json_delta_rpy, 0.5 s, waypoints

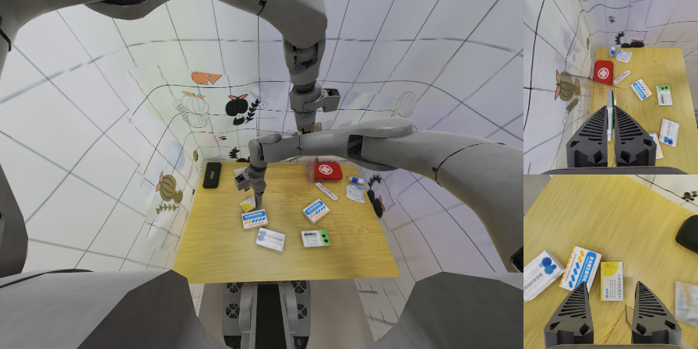R 411 80 61, -9 15 -98, 84 54 0, 112. L 523 -156 342, 15 -27 -95, -99 -4 -14, 13. Base. Head 0 53. Camera 53 25 745, 60 1 -80, 1 -100 0

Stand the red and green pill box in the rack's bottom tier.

{"right": {"position": {"x": 2.9, "y": 1.0, "z": -3.3}, "rotation": {"roll": -0.1, "pitch": 0.0, "yaw": -0.2}, "grip": 0.87}, "left": {"position": {"x": 0.5, "y": 0.0, "z": -13.8}, "rotation": {"roll": 0.1, "pitch": 0.1, "yaw": 0.0}, "grip": 0.08}, "base": {"forward": -0.1, "left": -0.1, "turn_left": 0.0}}
